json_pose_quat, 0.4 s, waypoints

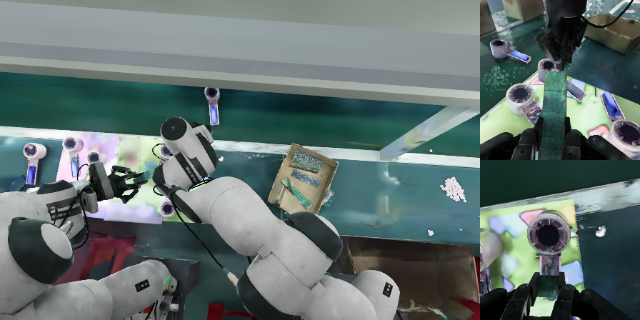R 429 195 86, 0 -1 -100, -16 -99 1, 28. L 345 364 121, 41 -72 -56, -87 -50 0, 28. Camera 170 4 1181, 25 2 -97, 8 -100 0
{"right": {"position": [0.429, 0.195, 0.086], "rotation": [0.003, 0.997, -0.082, 0.002], "gripper": 0.028}, "left": {"position": [0.345, 0.364, 0.121], "rotation": [0.234, 0.764, -0.443, 0.407], "gripper": 0.028}}

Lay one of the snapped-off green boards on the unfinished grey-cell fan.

{"right": {"position": [0.437, 0.196, 0.044], "rotation": [0.000, 0.997, -0.082, 0.003], "gripper": 0.000}, "left": {"position": [0.344, 0.363, 0.122], "rotation": [0.233, 0.765, -0.442, 0.407], "gripper": 0.000}}
